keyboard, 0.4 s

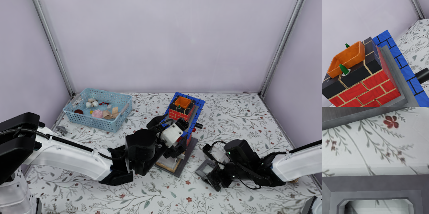R 193 662 401, -46 76 45, 70 0 72, 93. L 42 454 439, 56 6 83, 68 53 -50, 93. Camera 678, 0 64 77, 100 1 0

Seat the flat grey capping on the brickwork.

-
